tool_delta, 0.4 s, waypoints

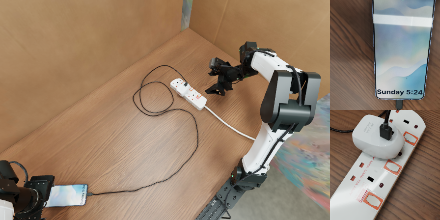R 203 651 475, -68 71 17, 25 1 97, 91. L -375 643 1, -7 100 -2, -5 2 100, 91. Camera 773, 0 89 46, 100 0 0

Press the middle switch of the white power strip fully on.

done
